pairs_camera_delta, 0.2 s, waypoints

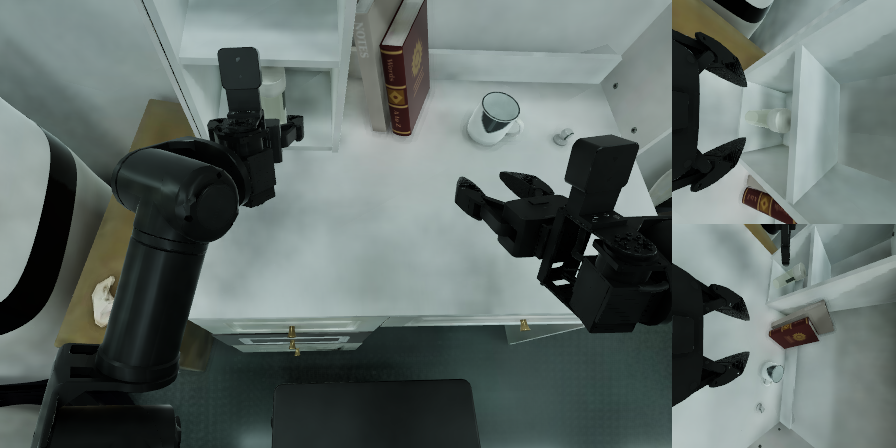R 222 -69 582, -17 -52 84, 98 -13 12, 61. L -134 -186 677, -11 -48 87, 99 -7 9, 92. Camera 719, 6 -40 -91

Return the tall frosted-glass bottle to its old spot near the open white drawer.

R: position x=+0 y=+0 z=+0 rotation rx=+0.0 ry=-0.3 rz=-0.1 grip=+1 | L: position x=+17 y=-13 z=-11 rotation rx=+0.8 ry=+0.1 rz=+0.8 grip=+1
